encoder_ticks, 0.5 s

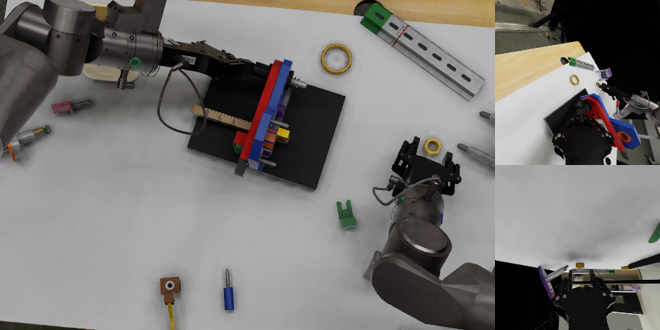R joints 24 46 -75 -99 -97 7 65, 411 -239 32, 67 -23 -71, 33 94 1, 41. L joints -46 25 67 -48 -67 34 -45, 495 29 79, 10 -86 -50, -53 -47 71, 0. Camera 149 -7 1087, 20 2 -98, 10 -99 0
2323,2574,1192,918,943,2130,2790,41,1527,2333,2811,1498,1289,2438,1539,0

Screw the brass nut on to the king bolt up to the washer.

2329,2559,1195,959,949,2127,2765,42,1527,2333,2811,1498,1289,2438,1539,0
